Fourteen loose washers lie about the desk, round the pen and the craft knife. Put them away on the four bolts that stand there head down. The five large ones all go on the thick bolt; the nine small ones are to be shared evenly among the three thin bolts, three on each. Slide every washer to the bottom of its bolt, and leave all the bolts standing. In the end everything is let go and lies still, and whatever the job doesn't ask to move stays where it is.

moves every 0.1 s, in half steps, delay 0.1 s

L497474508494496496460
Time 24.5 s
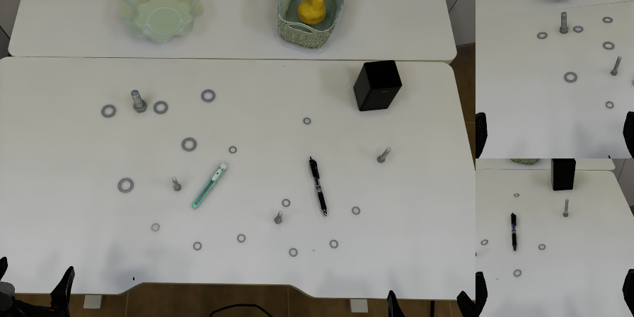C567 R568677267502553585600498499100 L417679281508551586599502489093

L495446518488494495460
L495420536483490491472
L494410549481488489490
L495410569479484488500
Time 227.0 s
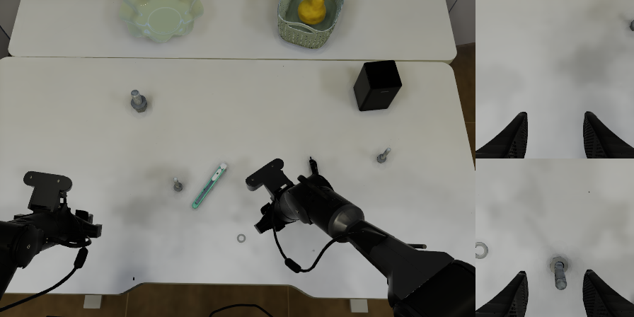C567 R515718313487598516578500563039 L423700306507590543599498489039

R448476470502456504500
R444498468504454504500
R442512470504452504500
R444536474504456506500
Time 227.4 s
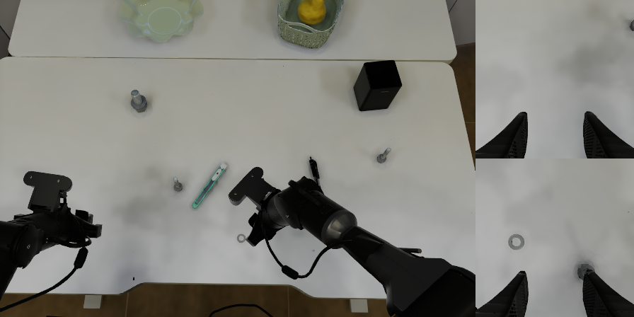C567 R506718307480597513557501582039 L423700306507590543599498489039

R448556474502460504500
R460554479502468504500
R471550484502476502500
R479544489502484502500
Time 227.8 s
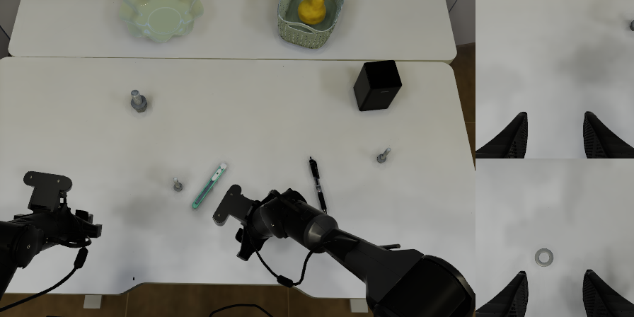C567 R500726304477597509544502590039 L423700306507590543599498489039

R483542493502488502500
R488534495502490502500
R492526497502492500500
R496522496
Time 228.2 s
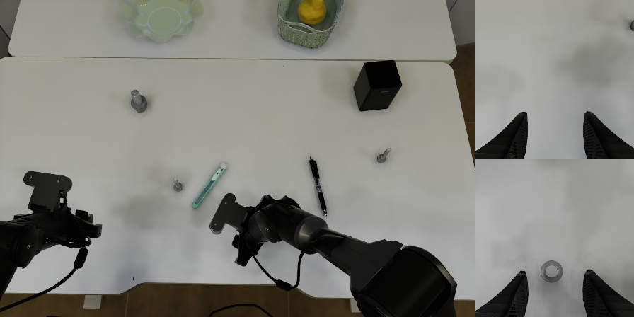C567 R499733303476597509539501592039 L423700306507590543599498489039

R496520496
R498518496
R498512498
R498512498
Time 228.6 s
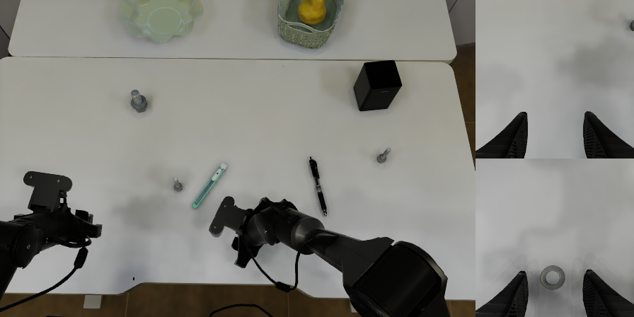C567 R499735303476597509539501592039 L423700306507590543599498489039

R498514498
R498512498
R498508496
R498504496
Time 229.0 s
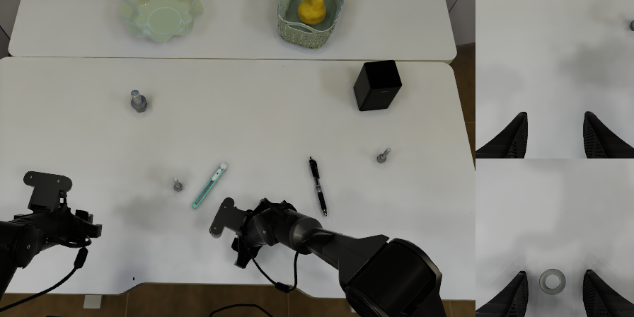C567 R498737303476597509539501592039 L423700306507590543599498489039

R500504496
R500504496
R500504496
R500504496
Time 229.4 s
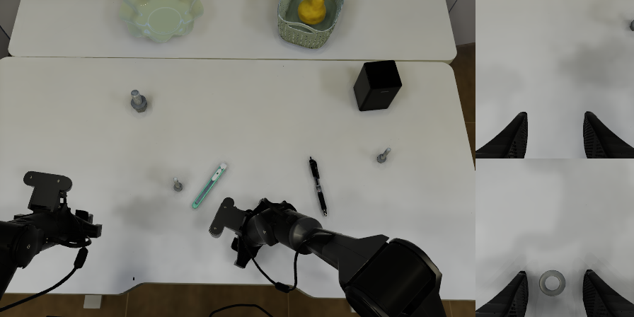C567 R498737303476597509538501592039 L423700306507590543599498489039

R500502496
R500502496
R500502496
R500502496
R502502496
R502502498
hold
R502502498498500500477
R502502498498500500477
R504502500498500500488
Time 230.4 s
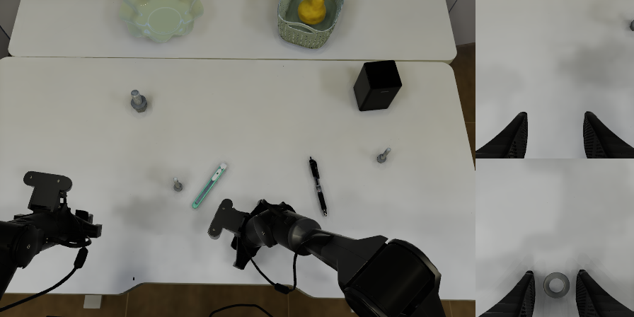C567 R497737302475596509537501593019 L423700306507590543599498489039

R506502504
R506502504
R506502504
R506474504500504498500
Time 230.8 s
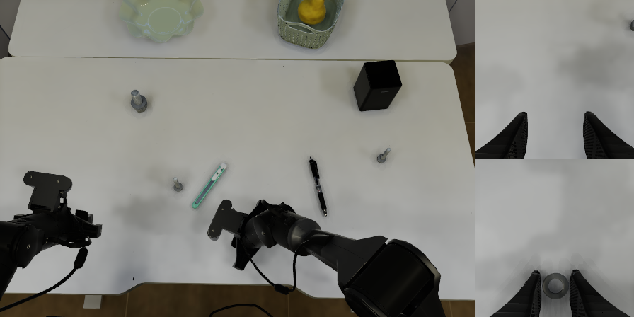C567 R497737302475596509537501593019 L423700306507590543599498489039

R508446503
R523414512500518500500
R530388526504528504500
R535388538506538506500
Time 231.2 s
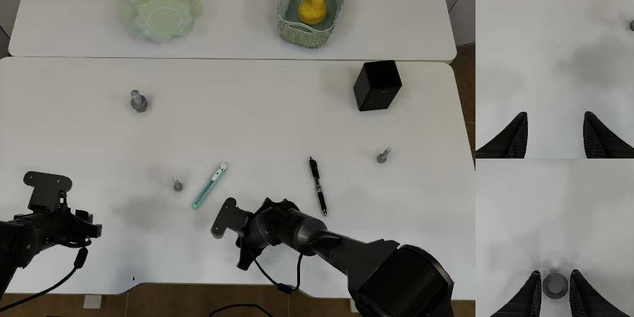C567 R502727302478597508546503589019 L423700306507590543599498489039

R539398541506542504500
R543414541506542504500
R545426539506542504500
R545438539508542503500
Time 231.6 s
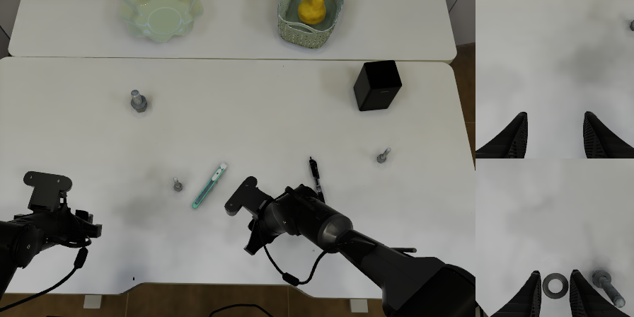C567 R509718307481597512563503577019 L423700306507590543599498489039

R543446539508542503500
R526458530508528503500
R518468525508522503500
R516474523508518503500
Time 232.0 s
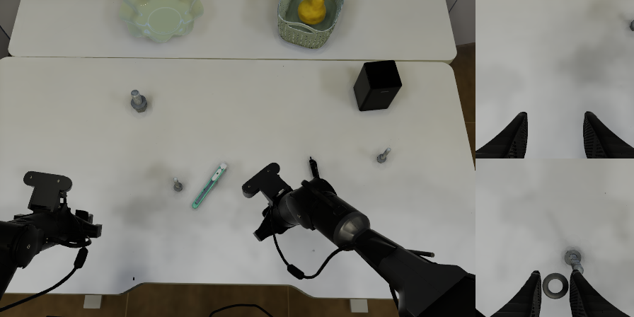C567 R515715310485598516577502564019 L423700306507590543599498489039

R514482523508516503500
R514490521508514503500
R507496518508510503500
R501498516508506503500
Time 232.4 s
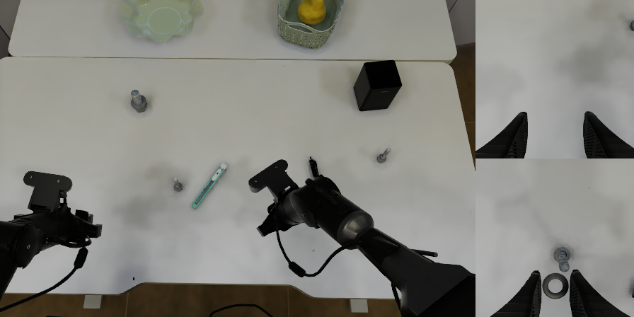C567 R518716311486598517581501558019 L423700306507590543599498489039

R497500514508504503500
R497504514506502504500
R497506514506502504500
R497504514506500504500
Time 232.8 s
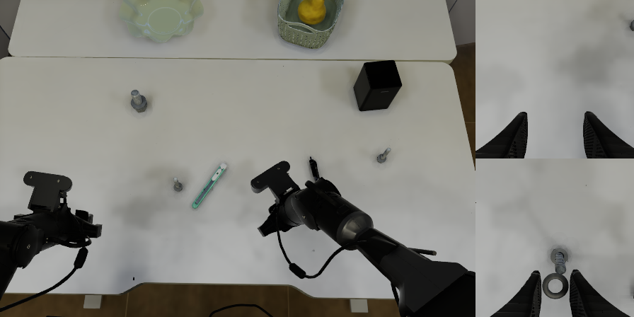C567 R518719312486597518582501557019 L423700306507590543599498489039

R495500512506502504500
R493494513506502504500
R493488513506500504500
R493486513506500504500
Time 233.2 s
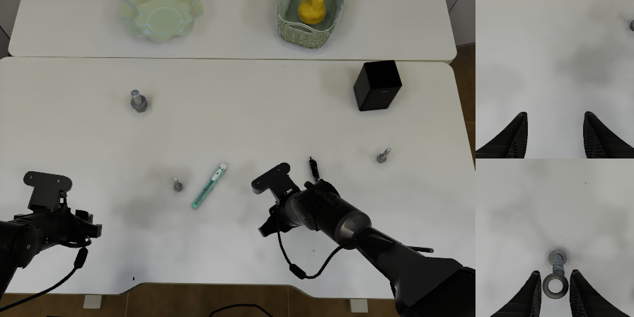C567 R518720312486597518582501557019 L423700306507590543599498489039

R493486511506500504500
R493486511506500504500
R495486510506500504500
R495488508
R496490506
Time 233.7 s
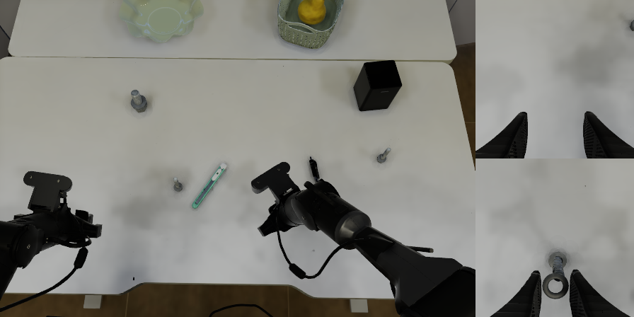C567 R518720313485597519582501557019 L423700306507590543599498489039

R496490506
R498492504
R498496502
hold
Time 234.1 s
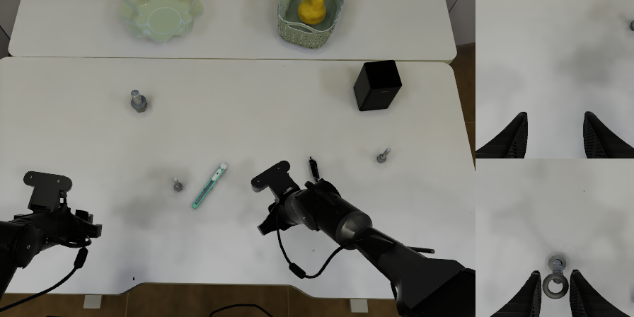C567 R518719313485597521582501557019 L423700306507590543599498489039

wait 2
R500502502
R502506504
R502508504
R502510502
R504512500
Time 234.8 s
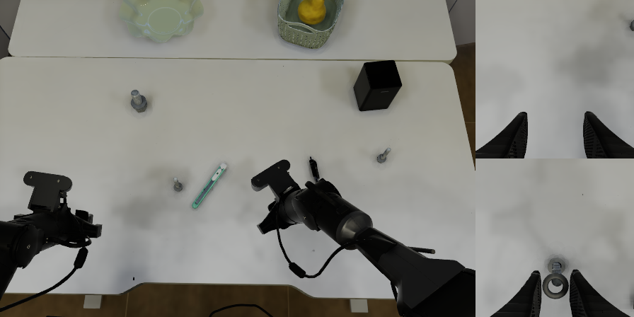C567 R517718314484596522582501557019 L423700306507590543599498489039

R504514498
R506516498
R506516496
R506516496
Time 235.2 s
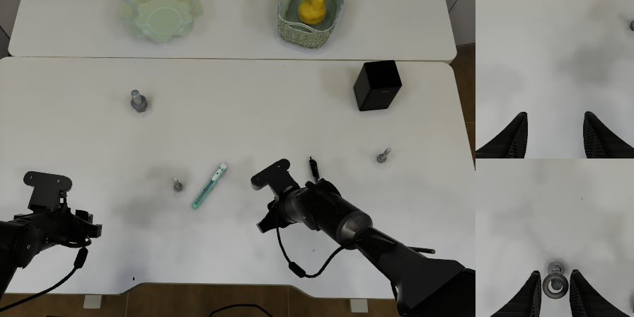C567 R517718315484596523582501557019 L423700306507590543599498489039

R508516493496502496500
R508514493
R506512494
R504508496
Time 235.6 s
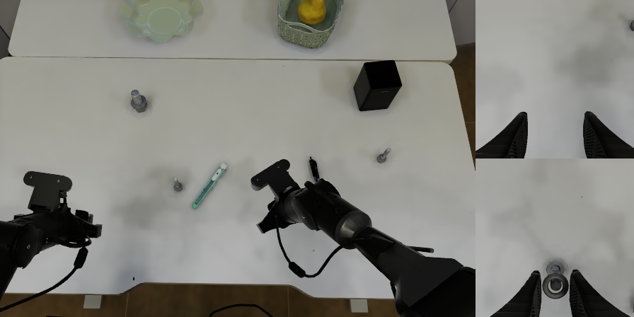C567 R518719314485596522582500557019 L423700306507590543599498489039

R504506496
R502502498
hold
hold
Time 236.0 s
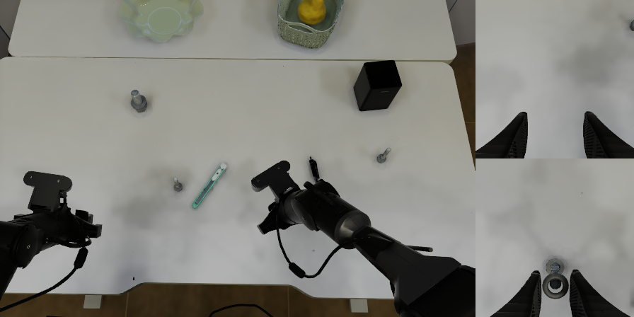C567 R518720314485597521583500556019 L423700306507590543599498489039

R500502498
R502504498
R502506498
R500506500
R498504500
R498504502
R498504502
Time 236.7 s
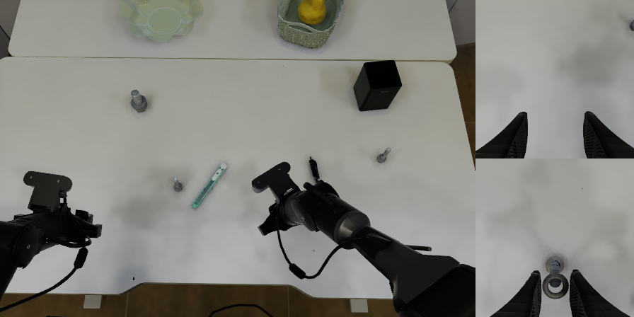C567 R518721313486597520583500556019 L423700306507590543599498489039

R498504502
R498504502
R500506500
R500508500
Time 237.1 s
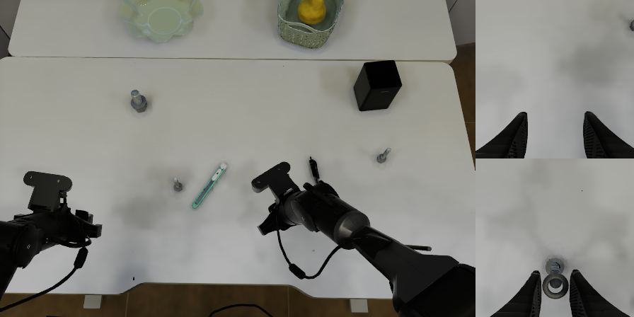C567 R518721314485597521583500556019 L423700306507590543599498489039

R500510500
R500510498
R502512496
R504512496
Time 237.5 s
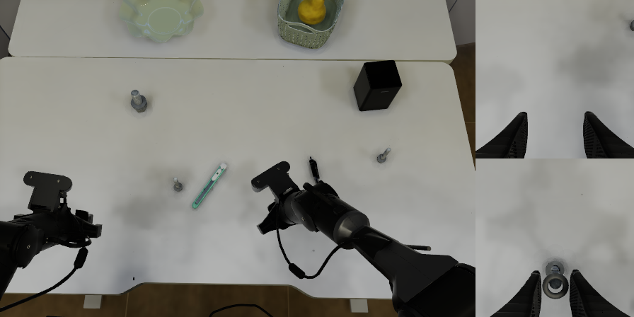C567 R518721315484596523583500556019 L423700306507590543599498489039

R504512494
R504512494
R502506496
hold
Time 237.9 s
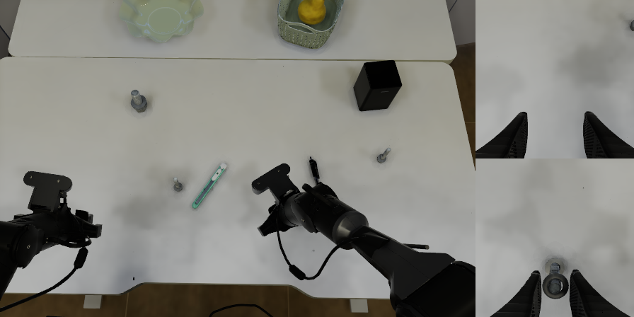C567 R518723313486597521583500556019 L423700306507590543599498489039

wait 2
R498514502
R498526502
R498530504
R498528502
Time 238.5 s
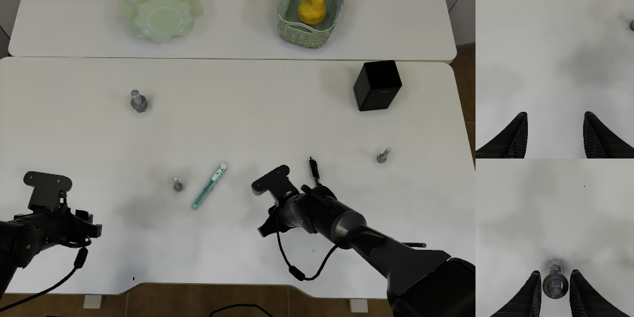C567 R518726314486597521583500556019 L423700306507590543599498489039

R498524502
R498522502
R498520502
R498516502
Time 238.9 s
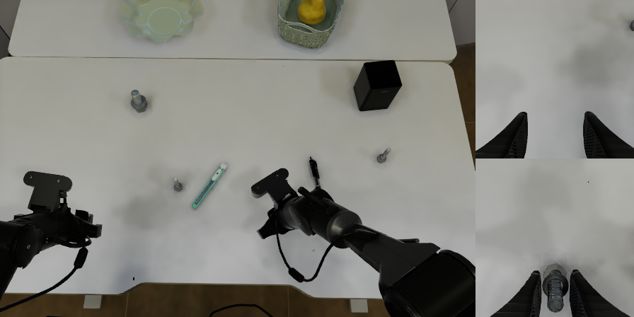C567 R518730314486597521583500556019 L423700306507590543599498489039

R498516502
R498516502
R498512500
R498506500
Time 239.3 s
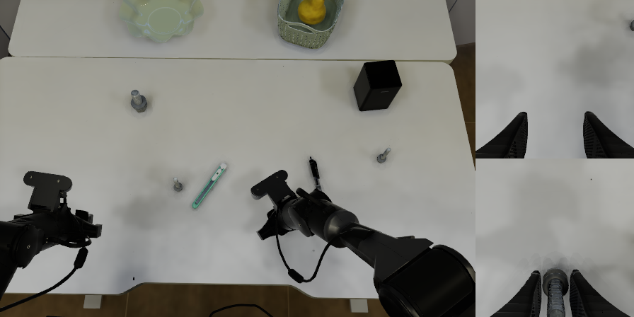C567 R518732314486597521583500556019 L423700306507590543599498489039

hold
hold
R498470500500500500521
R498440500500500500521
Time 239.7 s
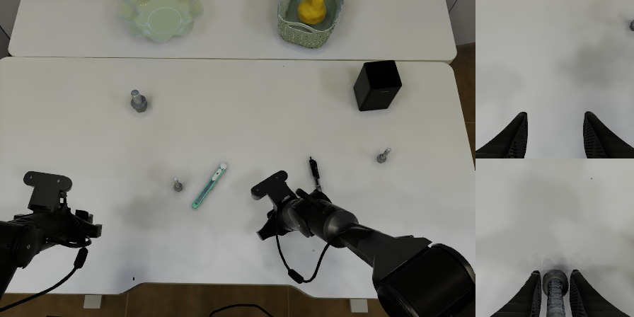C567 R518732314486597521583500556028 L423700306507590543599498489039

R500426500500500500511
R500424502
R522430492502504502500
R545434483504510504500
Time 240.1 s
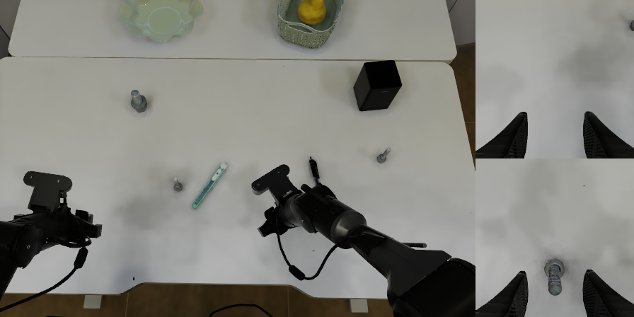C567 R520720313486597522583500555039 L423700306507590543599498489039

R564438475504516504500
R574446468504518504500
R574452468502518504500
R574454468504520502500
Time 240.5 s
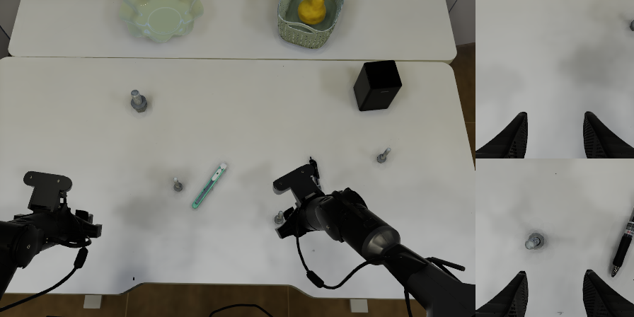C567 R531712309486596526588500547039 L423700306507590543599498489039

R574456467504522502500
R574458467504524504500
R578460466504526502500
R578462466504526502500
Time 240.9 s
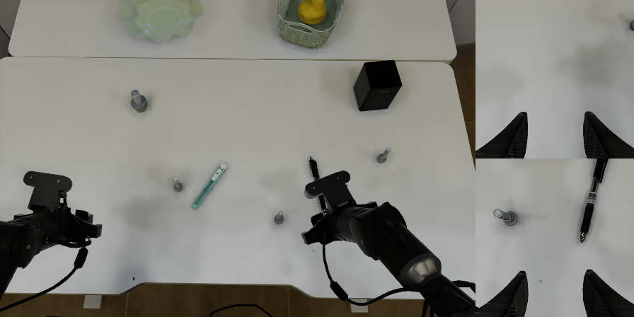C567 R543705304488594531594500535039 L423700306507590543599498489039

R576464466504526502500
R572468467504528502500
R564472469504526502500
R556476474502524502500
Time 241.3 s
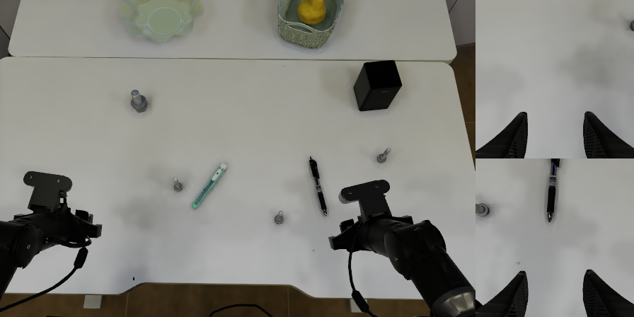C567 R553701300492593535597500522039 L423700306507590543599498489039

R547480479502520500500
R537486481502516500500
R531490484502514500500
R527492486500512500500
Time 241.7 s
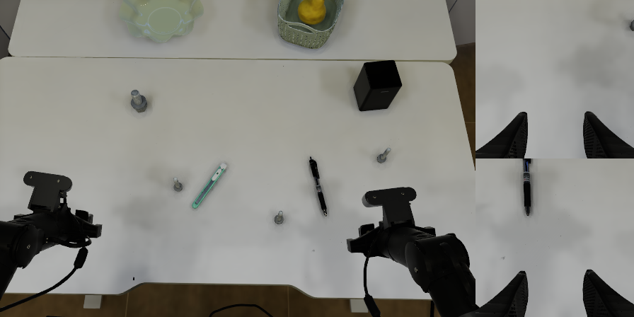C567 R559699298495593537599500513039 L423700306507590543599498489039

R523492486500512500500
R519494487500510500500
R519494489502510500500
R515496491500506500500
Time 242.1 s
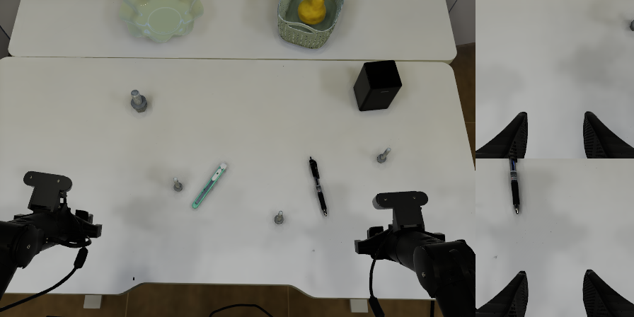C567 R563698296497593537600500507039 L423700306507590543599498489039

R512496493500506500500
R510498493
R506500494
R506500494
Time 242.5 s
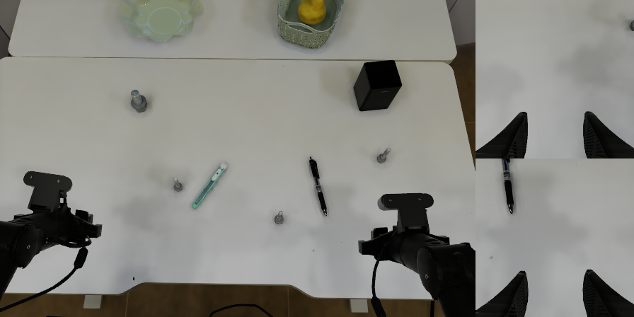C567 R564698296498593537600500505039 L423700306507590543599498489039

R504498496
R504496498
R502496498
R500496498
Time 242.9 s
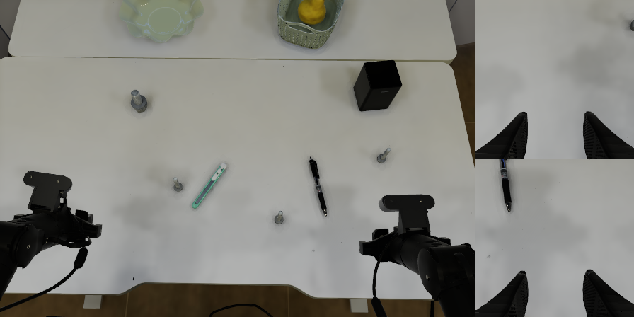C567 R564698296498593537600500504039 L423700306507590543599498489039

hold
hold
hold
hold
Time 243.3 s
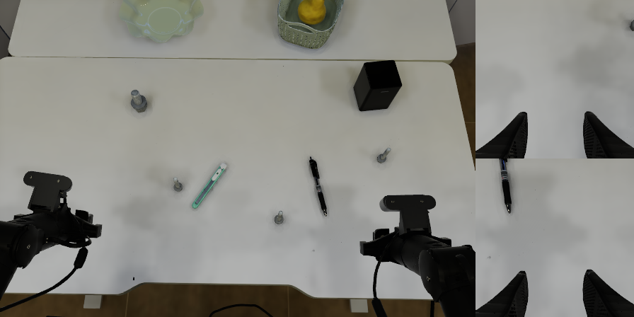C567 R564698296498593538600500504039 L423700306507590543599498489039

hold
hold
hold
hold
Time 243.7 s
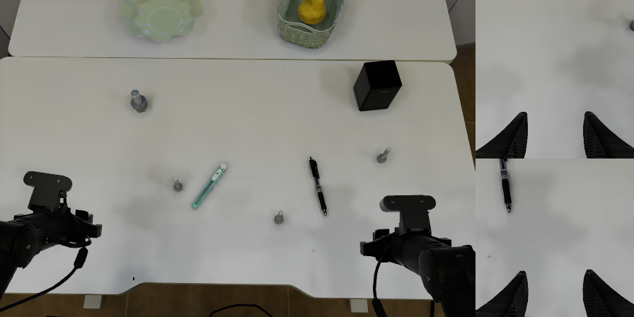C567 R564698295498593537600500504039 L423700306507590543599498489039

hold
hold
hold
hold
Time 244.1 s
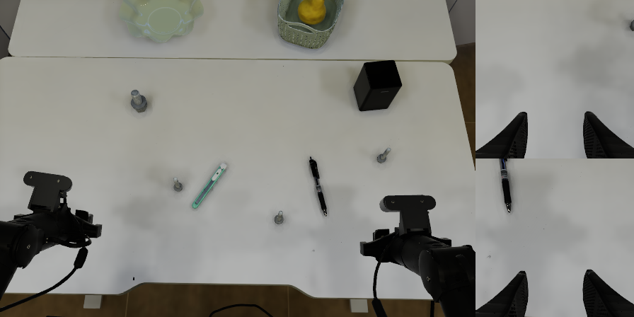C567 R564698295498593537600500504039 L423700306507590543599498489039

hold
hold
hold
hold
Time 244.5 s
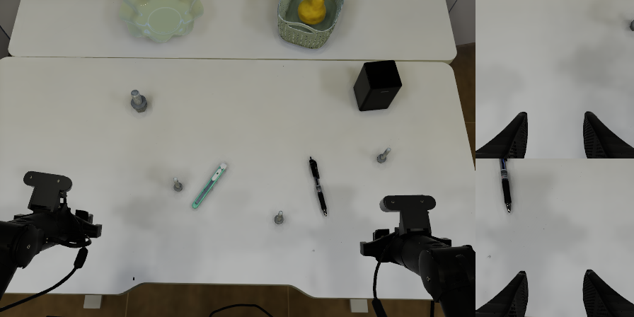C567 R564698295498593537600500504039 L423700306507590543599498489039

done
